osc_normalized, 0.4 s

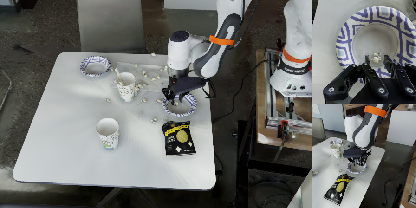R 473 209 25, 0 0 -100, 83 56 0, 37. Camera 351 1224 1105, 14 -66 -73, -98 -20 0

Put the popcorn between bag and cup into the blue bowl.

[0.004, -0.003, -0.001, 0.000, 0.000, 0.000, 0.16]
